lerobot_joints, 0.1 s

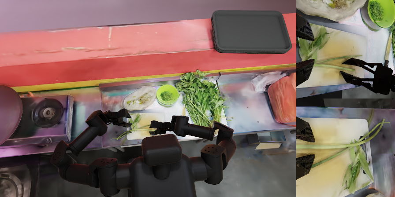R joints -34 -41 75 -112 -28 43 12, 301 14 20, 13 57 -81, 98 -21 1, 28. L joints -28 64 -50 -117 18 32 -49, 363 154 123, 3 -57 -82, -100 -6 0, 41. Camera 23 41 1424, 36 -2 -93, -10 -99 -1
{"right_j1.pos": -33.5, "right_j2.pos": -40.8, "right_j3.pos": 75.4, "right_j4.pos": -111.9, "right_j5.pos": -27.9, "right_j6.pos": 43.2, "right_j7.pos": 12.0, "right_grip.pos": 29, "left_j1.pos": -28.3, "left_j2.pos": 63.8, "left_j3.pos": -50.2, "left_j4.pos": -116.5, "left_j5.pos": 18.1, "left_j6.pos": 32.0, "left_j7.pos": -49.2, "left_grip.pos": 43}

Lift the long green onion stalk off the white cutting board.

{"right_j1.pos": -33.5, "right_j2.pos": -40.7, "right_j3.pos": 75.5, "right_j4.pos": -111.7, "right_j5.pos": -27.9, "right_j6.pos": 43.3, "right_j7.pos": 12.0, "right_grip.pos": 28, "left_j1.pos": -28.3, "left_j2.pos": 63.8, "left_j3.pos": -50.2, "left_j4.pos": -116.5, "left_j5.pos": 18.1, "left_j6.pos": 32.0, "left_j7.pos": -49.2, "left_grip.pos": 42}
